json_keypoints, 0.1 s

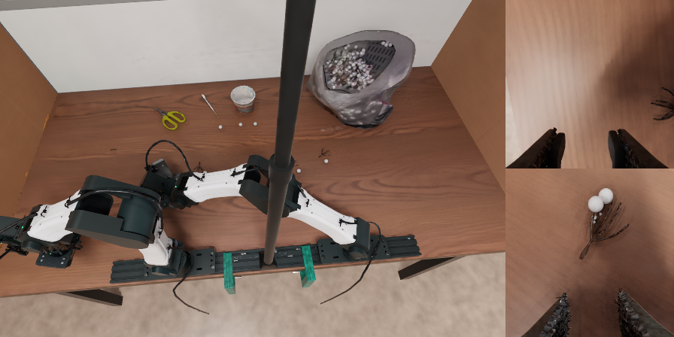R 259 298 31, 60 33 -73, 53 -85 4, 27. L 45 551 86, 5 33 -94, 99 -15 0, 27. Camera -199 43 879, 51 -3 -86, -8 -100 -2
{"right": {"points": [186.9, 257.9, 118.7, 246.2, 318.0, 30.2, 271.1, 278.0, 32.3]}, "left": {"points": [39.7, 511.3, 199.1, 68.4, 547.9, 86.0, 21.8, 554.8, 86.2]}}

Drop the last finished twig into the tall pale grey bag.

{"right": {"points": [184.4, 270.1, 125.7, 251.8, 331.4, 44.2, 274.1, 290.0, 45.1]}, "left": {"points": [39.9, 511.2, 199.1, 68.2, 547.9, 86.0, 22.0, 554.7, 86.2]}}
